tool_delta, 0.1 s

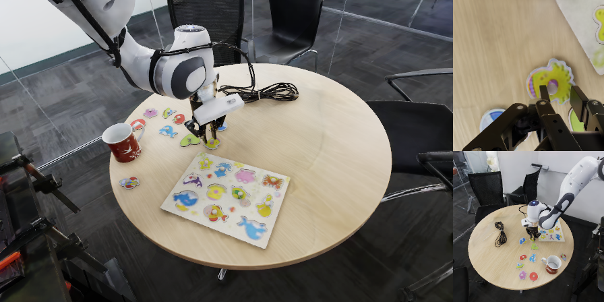R -109 560 592, -1 100 -1, -86 -2 -51, 30. Camera 589, -7 73 68, 100 9 0

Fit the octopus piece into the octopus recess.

R500495510502500500501
